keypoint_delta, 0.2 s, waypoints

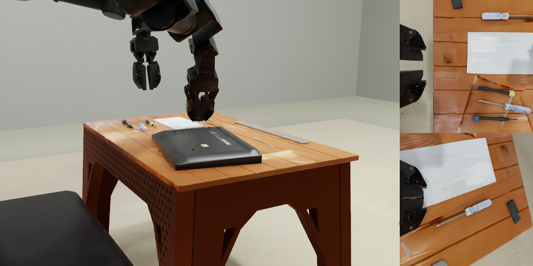R -4 252 1344, -8 87 49, 99 -1 17, 3. L -175 182 1538, 7 99 -13, -88 0 -48, 14. Camera 284, 0 22 98, 100 1 0

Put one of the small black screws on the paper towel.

R497508502504500502495501500 L500500500496500498504500502
